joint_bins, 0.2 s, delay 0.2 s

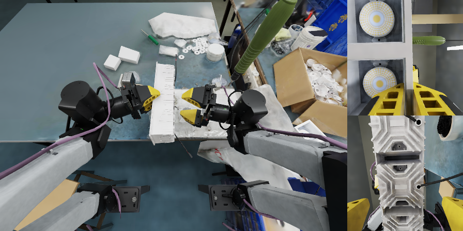R joints 9 84 22 61 -66 91, 275 -34 190, 25 97 0, -3 1 -100, 94. L joints -6 71 27 43 62 -90, 285 52 236, 37 -93 -1, 2 0 100, 8. Camera 58 4 556, 44 -1 -90, -1 -100 0

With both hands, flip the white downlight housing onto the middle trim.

128 128 128 128 128 128 255 128 128 128 128 128 128 0
